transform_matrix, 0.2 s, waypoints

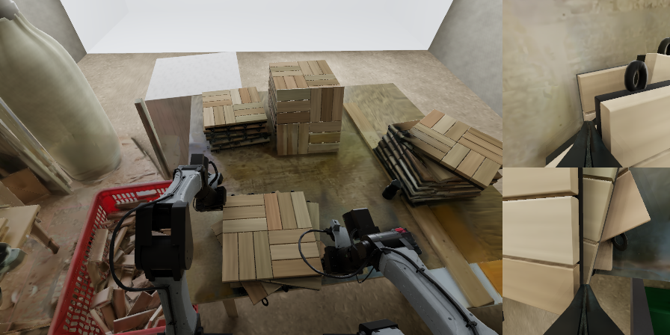R 193 -141 98, 15 37 -92, 8 -93 -36, 0. L 407 182 78, 18 -32 -93, -1 -94 33, 0. Camera -69 63 825, 66 1 -75, 1 -100 -1
right matrix: 0.986 0.078 0.151 0.193 0.017 -0.929 0.370 -0.141 0.169 -0.362 -0.917 0.098; gripper: 0.000
left matrix: 0.984 -0.010 0.178 0.407 0.049 -0.945 -0.324 0.182 0.171 0.327 -0.929 0.078; gripper: 0.000

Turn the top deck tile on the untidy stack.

right matrix: 0.923 -0.254 0.290 0.175 -0.337 -0.896 0.288 -0.134 0.187 -0.363 -0.913 0.094
left matrix: 0.960 -0.273 0.067 0.433 -0.225 -0.889 -0.398 0.131 0.169 0.367 -0.915 0.082
